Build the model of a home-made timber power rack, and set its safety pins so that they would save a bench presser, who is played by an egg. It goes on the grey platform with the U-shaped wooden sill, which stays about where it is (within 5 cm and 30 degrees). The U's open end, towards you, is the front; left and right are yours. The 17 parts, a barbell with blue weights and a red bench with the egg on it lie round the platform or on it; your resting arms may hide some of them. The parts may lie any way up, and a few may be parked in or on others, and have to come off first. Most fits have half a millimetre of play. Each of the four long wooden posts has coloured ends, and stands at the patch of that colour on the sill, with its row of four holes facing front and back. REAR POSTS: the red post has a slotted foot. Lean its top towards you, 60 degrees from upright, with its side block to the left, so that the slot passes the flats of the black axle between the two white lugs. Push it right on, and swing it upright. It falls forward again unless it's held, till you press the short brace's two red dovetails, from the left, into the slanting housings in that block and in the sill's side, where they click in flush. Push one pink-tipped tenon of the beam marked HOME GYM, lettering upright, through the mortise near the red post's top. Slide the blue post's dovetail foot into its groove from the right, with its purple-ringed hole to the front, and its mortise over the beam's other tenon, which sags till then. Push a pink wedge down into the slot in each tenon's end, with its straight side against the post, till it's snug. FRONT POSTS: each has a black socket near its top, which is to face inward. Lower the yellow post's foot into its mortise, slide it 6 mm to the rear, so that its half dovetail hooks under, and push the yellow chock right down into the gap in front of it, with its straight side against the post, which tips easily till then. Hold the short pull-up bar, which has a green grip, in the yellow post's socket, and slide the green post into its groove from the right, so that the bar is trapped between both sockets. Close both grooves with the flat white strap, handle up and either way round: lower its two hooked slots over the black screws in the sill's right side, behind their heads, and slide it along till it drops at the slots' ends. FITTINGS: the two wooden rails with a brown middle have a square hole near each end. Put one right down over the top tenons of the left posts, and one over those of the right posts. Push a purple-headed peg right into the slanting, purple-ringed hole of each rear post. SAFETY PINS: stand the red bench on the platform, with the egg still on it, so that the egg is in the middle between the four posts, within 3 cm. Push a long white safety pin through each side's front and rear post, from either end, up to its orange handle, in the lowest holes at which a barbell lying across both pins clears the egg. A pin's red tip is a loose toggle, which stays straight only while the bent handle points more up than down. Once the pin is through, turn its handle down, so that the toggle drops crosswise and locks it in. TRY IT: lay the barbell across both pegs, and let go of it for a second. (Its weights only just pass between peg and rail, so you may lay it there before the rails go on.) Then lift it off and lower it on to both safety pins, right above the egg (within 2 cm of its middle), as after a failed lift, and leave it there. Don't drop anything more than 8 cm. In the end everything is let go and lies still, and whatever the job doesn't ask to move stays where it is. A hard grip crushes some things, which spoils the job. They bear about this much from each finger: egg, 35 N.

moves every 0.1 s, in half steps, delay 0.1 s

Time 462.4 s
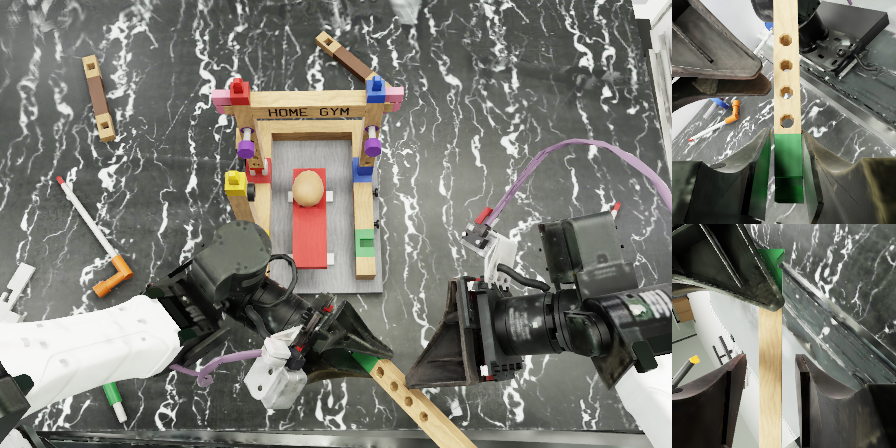C570 R524661268419559501558580511038 L516665269584509446450553431020

R514458543525522519500 L449464449496494500490
R515448551529524519500 L435456439494488500490
R511446552529520517500 L437460439494484500490
R515434563531522516500 L441454451496472494490
R522418579537524518500 L444448465497462490490
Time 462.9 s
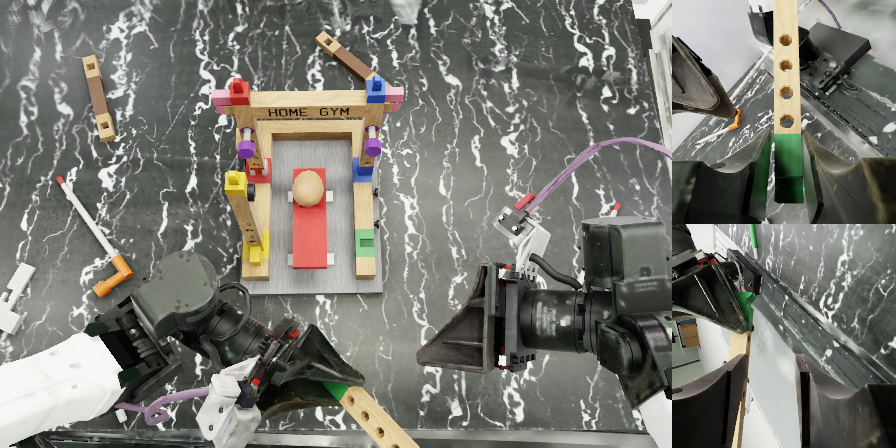C570 R526654276415550520552584514038 L505655259586506449455555430020

R529400597543526518500 L457440488497452484490
R532380611551524515500 L473430511497448478490
R534368618553520511500 L488432537493446478490
R536370622551518509500 L497438554489444479490
R538378624546516508500 L501430568487444475490
